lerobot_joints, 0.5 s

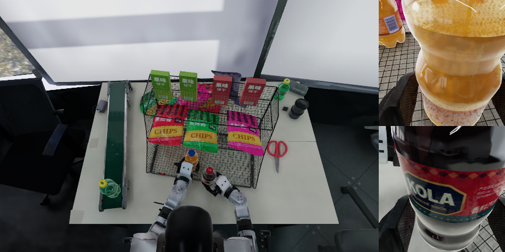R joints -8 -19 5 11 8 -2 44, 296 -69 63, 63 74 -25, 76 -65 -1, 61. L joints -21 -2 -18 15 -3 14 7, 378 6 67, 91 -27 -31, -29 -96 -1, 61. Camera -4 -15 1108, 48 3 -88, 2 -100 -2
{"right_j1.pos": -8.1, "right_j2.pos": -18.5, "right_j3.pos": 5.4, "right_j4.pos": 10.6, "right_j5.pos": 8.5, "right_j6.pos": -2.4, "right_j7.pos": 43.9, "right_grip.pos": 73, "left_j1.pos": -21.4, "left_j2.pos": -2.5, "left_j3.pos": -18.1, "left_j4.pos": 15.2, "left_j5.pos": -3.4, "left_j6.pos": 14.0, "left_j7.pos": 7.3, "left_grip.pos": 73}

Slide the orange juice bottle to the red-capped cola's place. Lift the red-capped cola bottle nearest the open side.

{"right_j1.pos": -8.1, "right_j2.pos": -23.0, "right_j3.pos": 3.6, "right_j4.pos": 13.8, "right_j5.pos": 13.0, "right_j6.pos": -8.0, "right_j7.pos": 54.7, "right_grip.pos": 25, "left_j1.pos": -23.5, "left_j2.pos": -2.5, "left_j3.pos": -23.8, "left_j4.pos": 19.9, "left_j5.pos": -6.2, "left_j6.pos": 8.7, "left_j7.pos": 10.1, "left_grip.pos": 25}
